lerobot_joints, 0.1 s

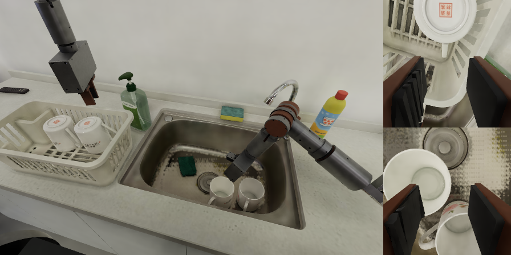R joints -32 83 40 -81 49 96 4, 561 -30 -41, 13 24 -96, 88 -47 0, 35. L joints -75 40 73 -102 51 -80 36, 531 440 224, 1 0 -100, 93 37 1, 28. Torso joints 436. Base. Head 15 42. Camera 148 22 536, 71 18 -68, 25 -97 0
{"right_j1.pos": -31.8, "right_j2.pos": 83.2, "right_j3.pos": 39.7, "right_j4.pos": -81.1, "right_j5.pos": 49.0, "right_j6.pos": 96.4, "right_j7.pos": 4.1, "right_grip.pos": 49, "left_j1.pos": -74.8, "left_j2.pos": 39.9, "left_j3.pos": 72.6, "left_j4.pos": -101.7, "left_j5.pos": 51.1, "left_j6.pos": -79.6, "left_j7.pos": 35.7, "left_grip.pos": 39, "t1.pos": 436.1, "forward.pos": 0.0, "left.pos": 0.0, "turn_left.pos": 0.0, "pan.pos": 14.9, "tilt.pos": 42.0}

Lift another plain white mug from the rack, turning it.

{"right_j1.pos": -31.8, "right_j2.pos": 83.2, "right_j3.pos": 39.7, "right_j4.pos": -81.1, "right_j5.pos": 49.0, "right_j6.pos": 96.4, "right_j7.pos": 4.1, "right_grip.pos": 49, "left_j1.pos": -65.6, "left_j2.pos": 38.3, "left_j3.pos": 69.5, "left_j4.pos": -105.4, "left_j5.pos": 57.1, "left_j6.pos": -72.3, "left_j7.pos": 31.3, "left_grip.pos": 38, "t1.pos": 436.1, "forward.pos": 0.0, "left.pos": 0.0, "turn_left.pos": 0.1, "pan.pos": 14.9, "tilt.pos": 41.9}
